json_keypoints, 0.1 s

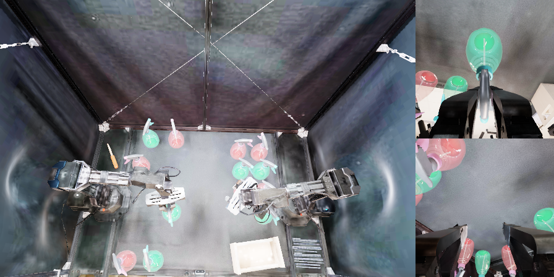R -3 -119 265, 25 26 -93, -80 60 -5, 42. L -67 142 217, -26 -5 -96, 22 -97 -1, 10. Camera -229 8 1245, 44 -2 -90, 2 -100 3
{"right": {"points": [-33.4, -150.0, 377.3, 21.4, -137.2, 266.8, -27.9, -100.0, 264.0]}, "left": {"points": [-35.1, 148.9, 332.7, -63.3, 127.8, 217.0, -70.0, 156.9, 217.2]}}

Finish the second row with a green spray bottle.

{"right": {"points": [-41.4, -87.7, 392.5, 11.1, -68.1, 281.9, -41.1, -33.9, 280.8]}, "left": {"points": [-0.8, 109.0, 337.9, -21.9, 74.8, 224.4, -34.9, 90.1, 224.0]}}
